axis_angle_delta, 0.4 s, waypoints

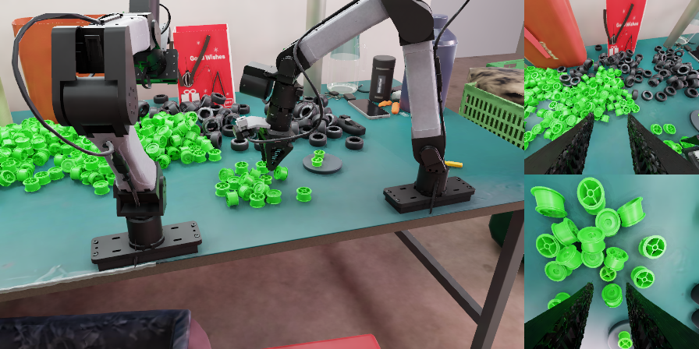R 186 7 57, 1 21 -98, 100 -5 0, 45. L 303 228 243, 78 -21 -59, -27 -96 0, 47. Camera -727 307 547, 84 -26 -48, -30 -96 0

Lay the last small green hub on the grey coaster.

right position: -0.3 0.4 -3.9; rotation: -0.52 0.83 0.19 0.5; gripper: 4.4
left position: 0.0 0.0 0.0; rotation: 0.51 -0.80 0.32 0.2; gripper: 4.8
